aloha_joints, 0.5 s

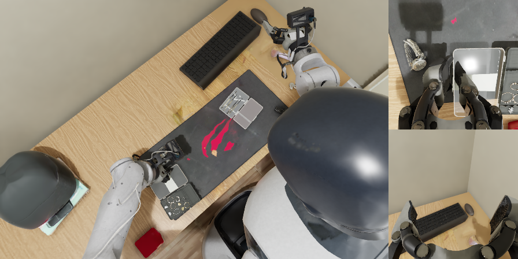R joints -88 -83 103 -138 -91 13 45, 450 -391 351, 93 -37 -4, -37 -93 0, 121. L joints 1 -41 24 -93 42 -41 -15, 366 153 48, -7 -49 -87, -99 13 1, 2. Camera 158 216 1197, 22 -19 -96, -66 -76 0
[0.014, -0.708, 0.422, -1.628, 0.736, -0.717, -0.262, 0.02, -1.537, -1.448, 1.796, -2.414, -1.585, 0.221, 0.788, 1.00]

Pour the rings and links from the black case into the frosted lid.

[-0.004, -0.699, 0.415, -1.646, 0.723, -0.722, -0.272, 0.00, -1.537, -1.448, 1.796, -2.414, -1.585, 0.221, 0.788, 1.00]
